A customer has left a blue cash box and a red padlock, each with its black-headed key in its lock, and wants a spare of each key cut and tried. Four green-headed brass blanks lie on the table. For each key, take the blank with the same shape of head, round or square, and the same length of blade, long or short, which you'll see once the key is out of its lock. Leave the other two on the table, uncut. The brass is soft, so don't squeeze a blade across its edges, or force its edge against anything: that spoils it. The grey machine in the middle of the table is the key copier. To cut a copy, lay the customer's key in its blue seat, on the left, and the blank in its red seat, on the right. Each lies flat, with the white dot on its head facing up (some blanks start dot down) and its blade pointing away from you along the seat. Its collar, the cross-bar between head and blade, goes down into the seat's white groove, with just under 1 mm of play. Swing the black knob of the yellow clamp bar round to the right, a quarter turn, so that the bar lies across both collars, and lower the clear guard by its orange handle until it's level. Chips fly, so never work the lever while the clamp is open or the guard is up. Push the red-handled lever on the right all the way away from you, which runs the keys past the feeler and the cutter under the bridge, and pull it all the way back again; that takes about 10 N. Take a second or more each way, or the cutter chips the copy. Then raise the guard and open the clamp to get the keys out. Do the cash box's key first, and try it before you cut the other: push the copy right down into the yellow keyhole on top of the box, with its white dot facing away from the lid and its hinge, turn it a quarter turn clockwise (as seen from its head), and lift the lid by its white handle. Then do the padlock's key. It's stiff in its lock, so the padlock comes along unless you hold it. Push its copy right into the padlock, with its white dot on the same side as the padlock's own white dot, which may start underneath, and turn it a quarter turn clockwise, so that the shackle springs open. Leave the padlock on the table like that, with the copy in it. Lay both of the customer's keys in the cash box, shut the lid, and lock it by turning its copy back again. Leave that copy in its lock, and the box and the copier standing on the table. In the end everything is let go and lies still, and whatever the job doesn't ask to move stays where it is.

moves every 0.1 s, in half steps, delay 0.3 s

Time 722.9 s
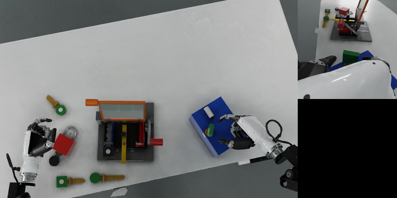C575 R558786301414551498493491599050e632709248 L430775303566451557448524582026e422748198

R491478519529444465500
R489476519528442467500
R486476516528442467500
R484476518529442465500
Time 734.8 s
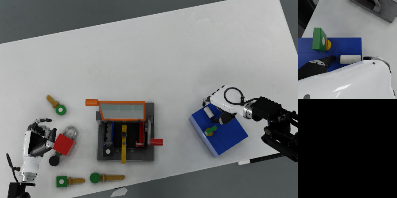C575 R552797317458587475448499585047e622713264 L430775303566451557448524582027e422748198

R502500500500500500463
R502500500
R500500500
hold
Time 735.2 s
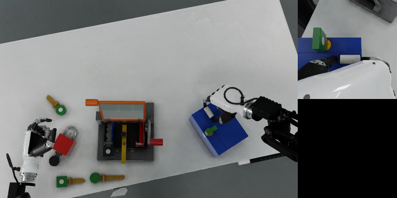C575 R552797318458587475447500585042e622713264 L430775303566451557448524582027e422748198

hold
R502494500
R504486502
R509476505
R513470508
R519466512
R524462515
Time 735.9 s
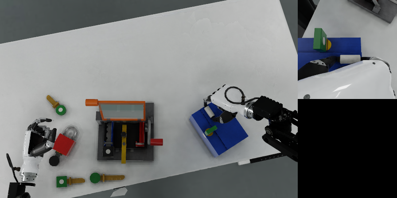C575 R552796318458587475448499585042e623712264 L430775303566451557448524582027e422748198

R532464520
R535466523500500500490
R539474525
R541480527
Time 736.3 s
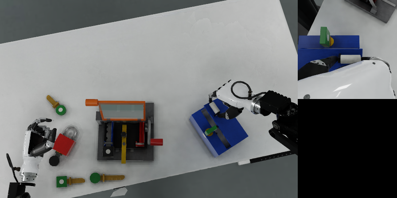C575 R556789320458587474447500585043e624708263 L430775303566451557448524582027e422748198

R545488530
R546494532
R544502532
R541508529500502500490
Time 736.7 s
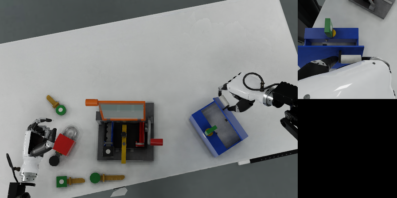C575 R563784324458587473447500585043e625706262 L430775303566451557448524582027e422748198

R531510524
R522510519
R511506511
R503502506
